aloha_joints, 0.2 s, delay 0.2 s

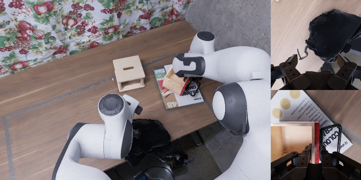R joints -19 21 -2 -121 1 142 -11, 536 -463 99, 0 0 -100, -83 -56 0, 15. L joints -6 -9 -31 -144 -12 144 -17, 386 -43 208, 9 -12 -99, -83 -56 -1, 85. Camera 105 37 1043, 45 -20 -87, -41 -91 0
[-0.097, -0.161, -0.542, -2.518, -0.212, 2.511, -0.293, 1.00, -0.339, 0.367, -0.035, -2.118, 0.022, 2.482, -0.198, 0.17]

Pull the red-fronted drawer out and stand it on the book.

[-0.090, -0.074, -0.572, -2.467, -0.139, 2.547, -0.413, 1.00, -0.338, 0.377, -0.035, -2.111, 0.024, 2.490, -0.199, 0.00]
